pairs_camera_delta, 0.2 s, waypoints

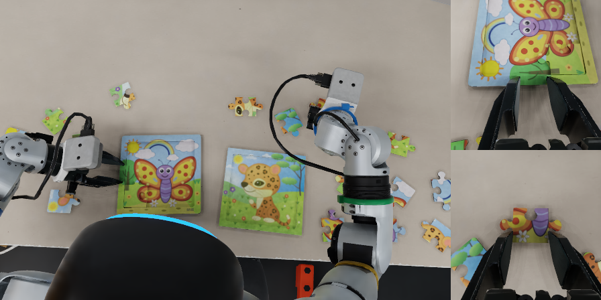R 191 -66 717, 16 -26 95, 96 27 -9, 40. L -193 40 678, 75 21 63, 1 95 -32, 29. Camera 672, 0 -31 -95

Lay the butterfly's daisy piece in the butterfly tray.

R: position x=+0 y=-3 z=-12 rotation rx=-0.8 ry=-0.6 rz=-0.3 grip=-5 | L: position x=-3 y=+7 z=+6 rotation rx=-1.5 ry=-1.2 rz=-0.1 grip=+1
